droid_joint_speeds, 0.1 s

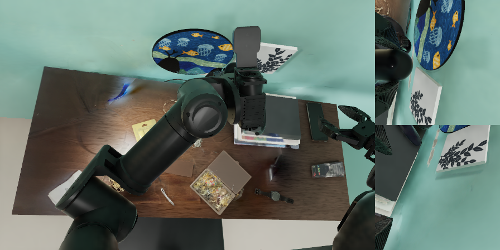R joints 14 -7 -41 -109 13 26 67, 382 -435 213, 76 32 -57, 38 -93 -2, 95. L joints -22 8 -40 -114 87 42 81, 445 -81 309, 61 -26 -75, -5 -95 30, 53. Camera 148 196 885, 25 -23 -94, -6 -97 22

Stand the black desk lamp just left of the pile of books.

[0.00, 0.00, 0.00, 0.00, 0.00, 0.00, 0.00, 0.00, -0.04, -0.23, -0.19, 0.27, -0.26, -0.14, -0.06, 0.87]
